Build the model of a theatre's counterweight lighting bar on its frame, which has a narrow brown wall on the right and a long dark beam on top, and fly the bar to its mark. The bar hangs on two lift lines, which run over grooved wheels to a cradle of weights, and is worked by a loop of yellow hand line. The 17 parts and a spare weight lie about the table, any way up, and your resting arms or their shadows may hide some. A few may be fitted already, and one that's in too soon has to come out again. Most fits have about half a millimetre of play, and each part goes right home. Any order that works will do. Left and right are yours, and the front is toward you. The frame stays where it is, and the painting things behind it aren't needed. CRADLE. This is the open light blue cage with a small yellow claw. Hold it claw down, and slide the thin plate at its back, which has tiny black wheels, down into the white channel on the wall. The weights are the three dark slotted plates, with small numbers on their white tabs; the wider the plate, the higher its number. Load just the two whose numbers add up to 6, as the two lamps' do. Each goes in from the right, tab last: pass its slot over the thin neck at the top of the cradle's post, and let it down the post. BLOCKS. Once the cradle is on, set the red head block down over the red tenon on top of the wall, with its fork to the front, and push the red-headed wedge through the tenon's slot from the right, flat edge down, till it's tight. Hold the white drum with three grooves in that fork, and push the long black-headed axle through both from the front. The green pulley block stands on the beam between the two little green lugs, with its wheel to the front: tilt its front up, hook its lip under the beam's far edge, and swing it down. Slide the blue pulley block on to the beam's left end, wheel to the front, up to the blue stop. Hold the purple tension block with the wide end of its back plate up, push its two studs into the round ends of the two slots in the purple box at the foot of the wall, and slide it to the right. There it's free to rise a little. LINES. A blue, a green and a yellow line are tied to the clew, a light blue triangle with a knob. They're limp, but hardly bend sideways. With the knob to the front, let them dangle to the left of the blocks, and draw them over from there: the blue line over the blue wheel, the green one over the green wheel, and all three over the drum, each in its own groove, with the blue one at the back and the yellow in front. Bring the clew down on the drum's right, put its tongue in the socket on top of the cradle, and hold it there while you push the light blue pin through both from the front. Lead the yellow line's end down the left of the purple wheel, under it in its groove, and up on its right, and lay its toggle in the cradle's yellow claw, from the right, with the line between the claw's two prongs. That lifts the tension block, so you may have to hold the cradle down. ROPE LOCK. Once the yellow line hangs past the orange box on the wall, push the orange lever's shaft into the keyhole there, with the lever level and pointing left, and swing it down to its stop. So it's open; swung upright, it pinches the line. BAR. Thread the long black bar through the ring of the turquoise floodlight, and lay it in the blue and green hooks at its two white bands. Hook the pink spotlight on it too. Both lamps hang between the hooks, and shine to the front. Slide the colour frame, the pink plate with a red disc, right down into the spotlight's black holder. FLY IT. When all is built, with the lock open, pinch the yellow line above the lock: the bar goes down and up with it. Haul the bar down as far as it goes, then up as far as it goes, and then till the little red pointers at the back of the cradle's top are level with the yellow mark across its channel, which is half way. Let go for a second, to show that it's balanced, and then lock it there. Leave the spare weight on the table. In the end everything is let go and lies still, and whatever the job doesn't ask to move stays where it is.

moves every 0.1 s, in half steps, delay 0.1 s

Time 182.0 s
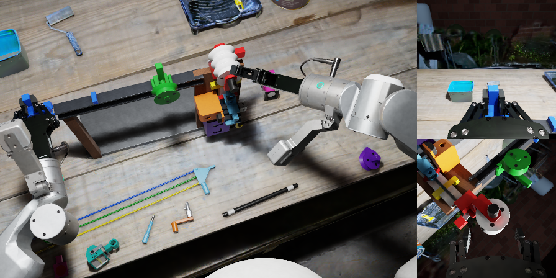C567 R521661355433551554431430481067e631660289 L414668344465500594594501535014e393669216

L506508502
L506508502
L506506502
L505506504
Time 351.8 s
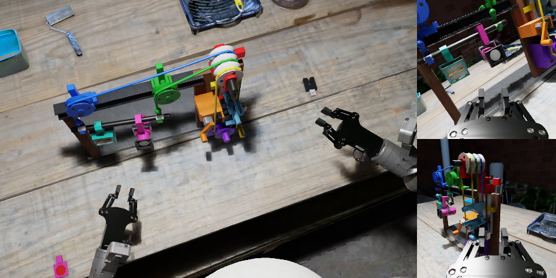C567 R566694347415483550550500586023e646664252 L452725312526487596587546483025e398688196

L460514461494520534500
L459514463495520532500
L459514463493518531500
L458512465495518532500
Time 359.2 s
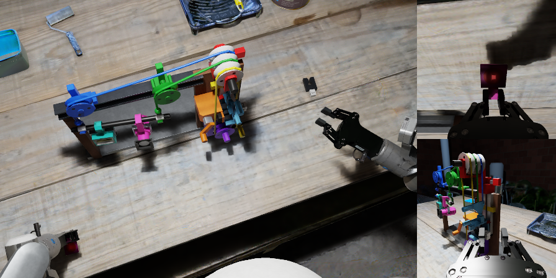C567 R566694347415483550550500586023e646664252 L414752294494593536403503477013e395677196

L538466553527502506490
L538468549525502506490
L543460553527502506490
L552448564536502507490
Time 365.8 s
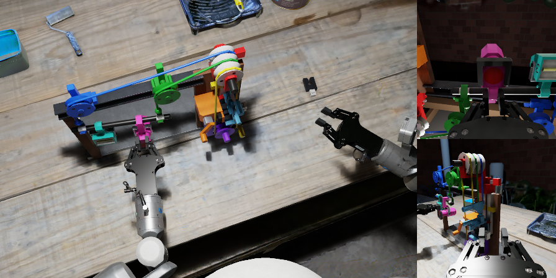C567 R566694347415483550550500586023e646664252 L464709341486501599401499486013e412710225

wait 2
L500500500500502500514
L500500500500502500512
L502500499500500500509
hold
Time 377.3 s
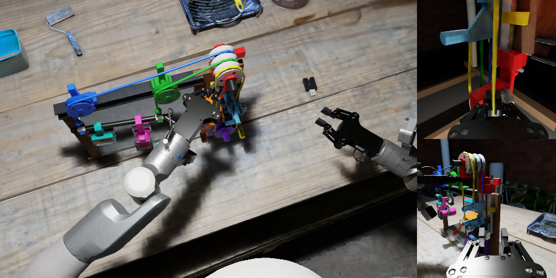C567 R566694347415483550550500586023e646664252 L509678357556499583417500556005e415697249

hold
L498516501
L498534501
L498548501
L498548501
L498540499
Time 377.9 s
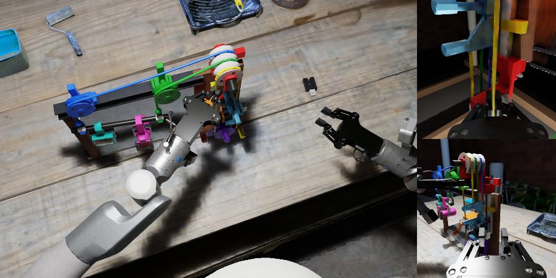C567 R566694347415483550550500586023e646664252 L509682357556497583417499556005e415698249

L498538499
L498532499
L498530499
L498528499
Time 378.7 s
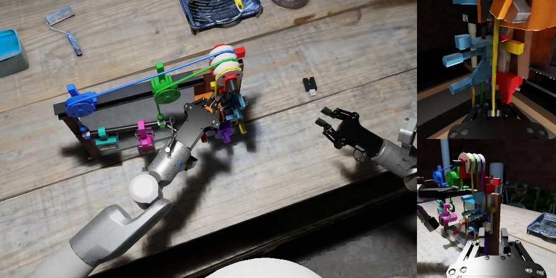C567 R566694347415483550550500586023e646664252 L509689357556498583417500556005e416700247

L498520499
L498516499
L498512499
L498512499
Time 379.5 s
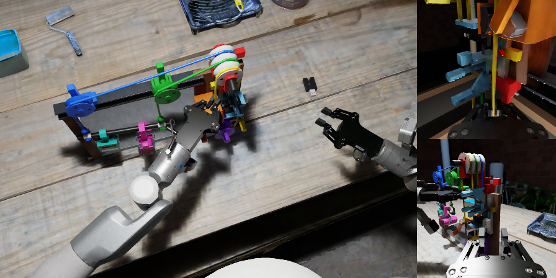C567 R566694347415483550550500586023e646664252 L509691357556499583417500556005e416701247

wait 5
L500500500500500500515
L500500500500500500515
L500498500500500500511
hold
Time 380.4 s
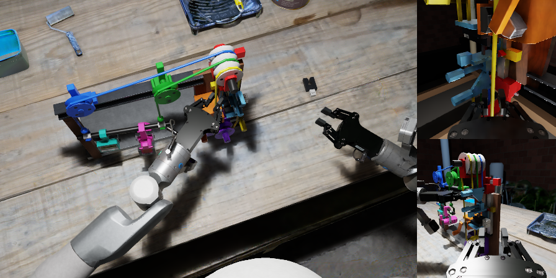C567 R566694347415483550550500586023e646664252 L509691357556499583417500556018e416701247

hold
hold
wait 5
R480508496510506488512 L484498478
R461518492520512477512 L468498455
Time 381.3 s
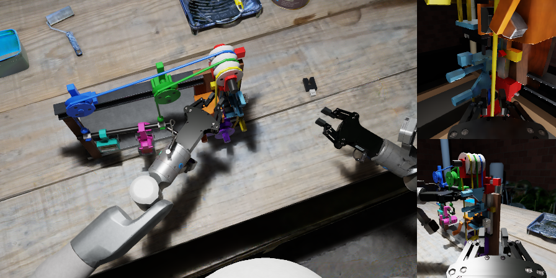C567 R564695348415485551552495585027e646664251 L508690356556499583417500556018e414700244

R457514489521510479508 L448506451
R463512491518508482500 L441506453502500499500
R466512494515508484500 L443506460
R465514492513506485500 L443508460
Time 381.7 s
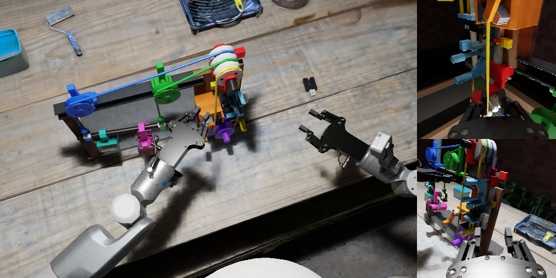C567 R556698346418490556556474579035e646664252 L498691346556497583417499556018e406698233

R465514492513506485500 L442504457501500498500
R465514492513506483500 L437504458
R479508494509504490500 L459508475
R478506496509504490500 L459506475502498501500
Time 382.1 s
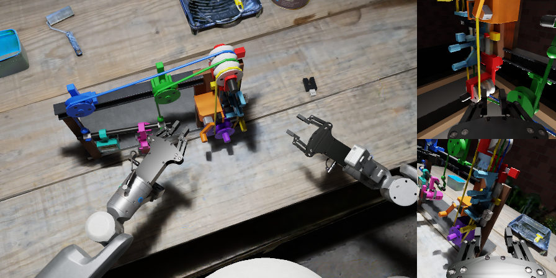C567 R551701345419494559556462573035e646664253 L487691339556497583417500556018e400694221

R470512495513506485500 L451502462
R463512491515506484500 L435506458502498499500
R477506493509504492500 L458506473
R477506493509504492500 L459510475
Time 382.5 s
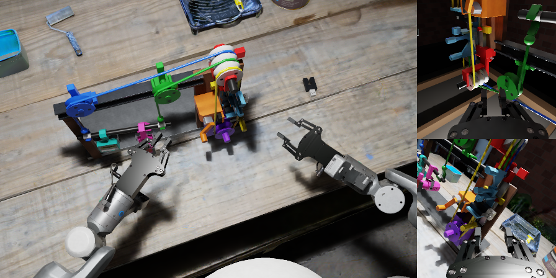C567 R546703344421496562555450567035e646664256 L478691332556494583417499556018e397689210

R472512496513508485500 L450502464
R463514491513506483500 L435506460502500499500
R475508493509502490500 L457506475
R475508493509504490500 L457510477
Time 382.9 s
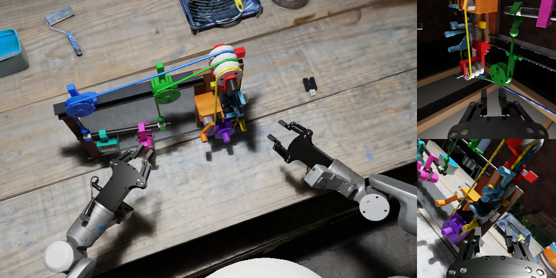C567 R540705344424498565552439559035e645665260 L469691326556492582417499556018e395682201

R473514494513508485500 L448502465
R462514488513506483500 L434506461500498500500
R475510493507502490500 L459506475
R476508491509502492500 L457508477500498500500
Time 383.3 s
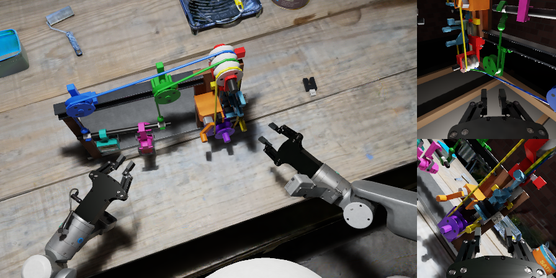C567 R535708343427500569548429551035e643666266 L459691320556491583417499556018e395675193

R473514494513506485500 L447504467
R462516488513506483500 L432510463502498501500
R476508491509502490500 L457510477
R474510490509502490500 L456512479
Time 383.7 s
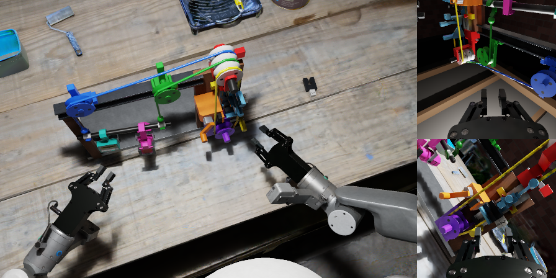C567 R530710342430501572543420542035e640667274 L449691314556489582417499556018e396669187

R473514494513508485500 L445506467501500498500
R460516486513506483500 L431508465
R472510489507502490500 L456510479
R472510489507502490500e482522526 L456506479502500501500
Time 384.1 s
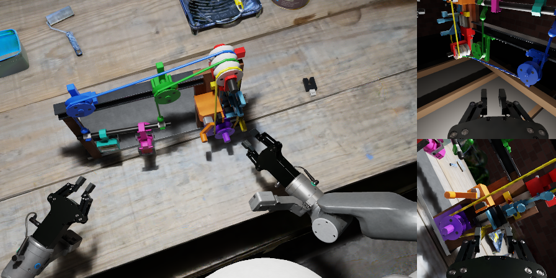C567 R525712342434501575536413533035e635670282 L439691308556488582417499556018e397664183

R473512494513506485500e473530534 L444504471503500497500
R464518487513506485500 L430510469
R476512491509502492500 L456510479
R475510493509502490500 L456508480502500501500
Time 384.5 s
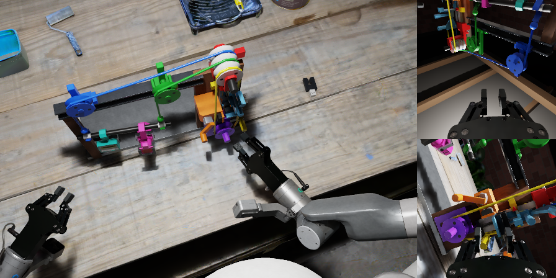C567 R520715340437501578529407524035e629674290 L429691303555486582417500556018e398661181

R473512498513508483500 L444504473
R462514493515506484500 L432508469502498499500e502484501
R475510493509502492500 L456506480
R477512493507504490500 L463514483
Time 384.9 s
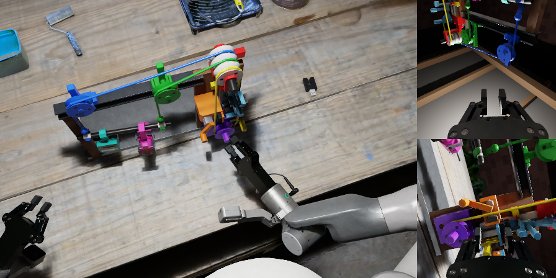C567 R515717340441499581520403514035e622679296 L418691298555483581417499556018e398659181

R476512497513508485500 L460506480
R469512493512504487500 L460506482
R476512495509504490500 L467506486500500500500
R488506498506502495500e487524500 L481504492
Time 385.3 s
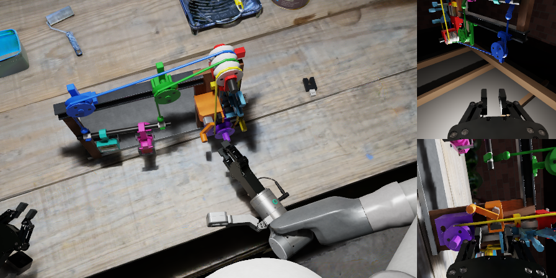C567 R510719339445498583511401504035e616684300 L411691295556482581417499556018e398659181

R487506496504502495500e488524498 L495504496
R488510498507506492500 L501504498
R482508497507504492500
R486508498504502493500
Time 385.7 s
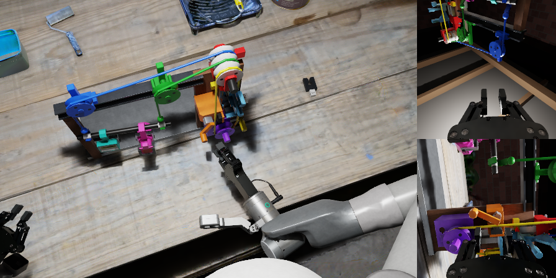C567 R508720338447497585506400500035e612689301 L410692295555482581417499556018e398659181

R488506498506502493500
R488506498506504493500
R486506498506504493500
R490504497
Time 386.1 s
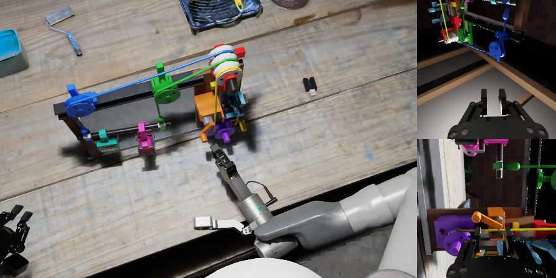C567 R505721338448496586501400495035e608691302 L410692295556482581417499556018e398659181

R496502499
hold
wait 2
R493514517
R484526531502498501500
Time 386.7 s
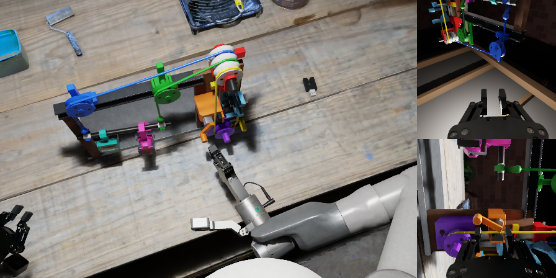C567 R504722339448496586500400495035e606692302 L410692295556482581417499556018e398659181

R489518522
R488514519
R485516523
R487514523
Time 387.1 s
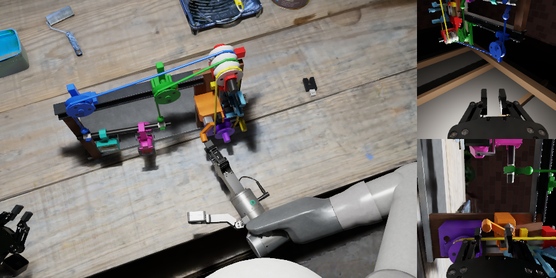C567 R501727344448495585501400494035e604693304 L410692295556482581417499556018e398659181

R491508516
R492502514
R492500514
R492498514
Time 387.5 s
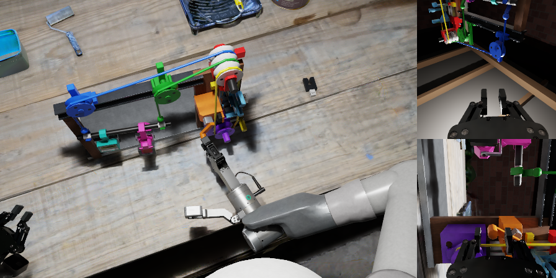C567 R500728347448495585500400494035e601693305 L410692295556482581417499556018e398659181

R492498512
R492498512
R492498512
R492498512
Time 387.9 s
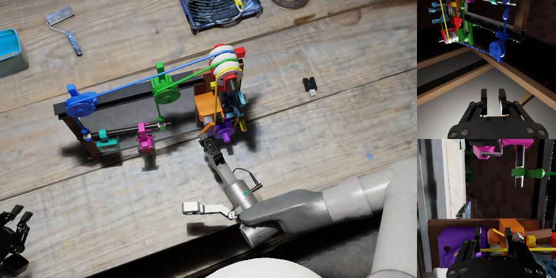C567 R498728349448495585500400494035e600692305 L410692295556482581417499556018e398659181

R494498507500498500465
R498498501500498500465
R500500500500500500478
R502500501500500500485
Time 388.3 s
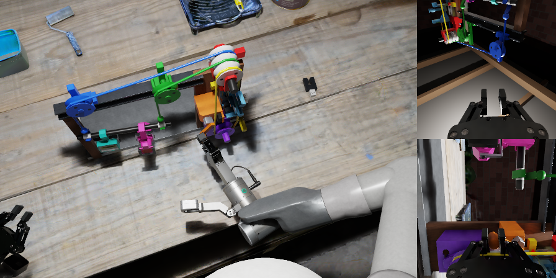C567 R498727350447495585501400494016e600693305 L410692295556482581417499556018e398659181

R502500501500500500485
R502500501500500500485
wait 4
R496494501495500515490
R490490499493500531490
R488488498492502535490
R490488499490502534490
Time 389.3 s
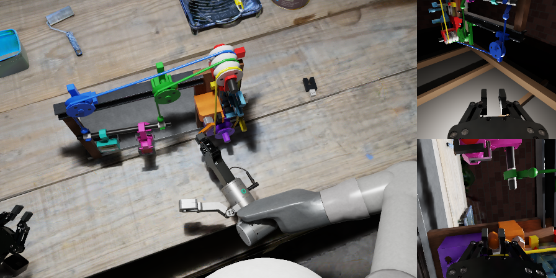C567 R496726350448490585518402499016e600697303 L410692295556482581417499556018e398659181

R490488497489500536490e500548471
R490486497491502537490e500552466
R492486498491502537490
R492486498491500537490
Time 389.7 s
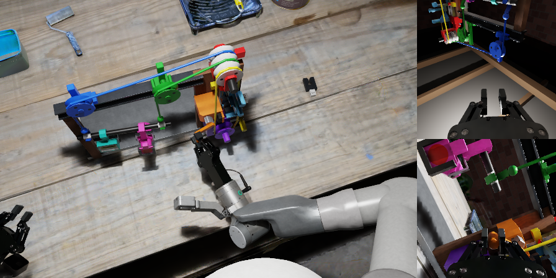C567 R494723349452483586543410506016e600705298 L410692295556482581417499556018e398659181

R494484500489500536490
R494484500489502536490e493548462
R494484500489502536490e491554453
R499486498488502538490
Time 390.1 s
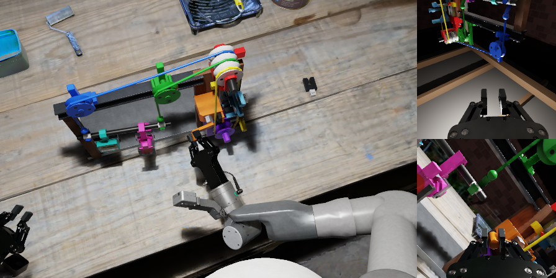C567 R493720349457478587565425513016e598712293 L410692295556482581417499556018e398659181

R498484499488500538490
R498484499489500536490
R500484500489502536490e484542456
R500484500489502536490e483548447
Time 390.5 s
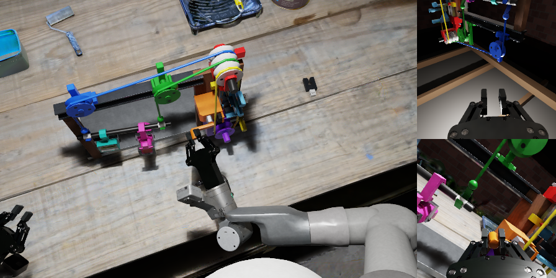C567 R492716349463473589582446518015e595718288 L410692295556482581417499556018e398659181

R504488501488502538490
R504488501489500536490
R504488501489500536490e480532456
R504488501489502536490e476536447
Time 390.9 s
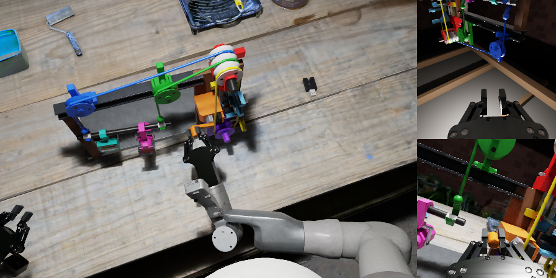C567 R493712349471471591593471521015e592724280 L410692295556482581417499556018e398659181

R506490500487502538490
R506488500487500536490
R508488500489500536490e476524455
R508490500488500538490e472528446
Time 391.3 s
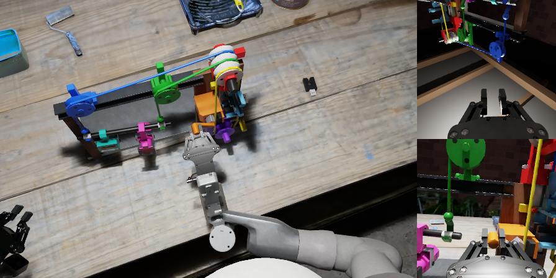C567 R495709349479471593598498522015e588729273 L410692295556482581417499556018e398659181

R510490501488500538490
R510490501488500538490
R510492501489500536490e473518456
R510492503487500536490e469518449
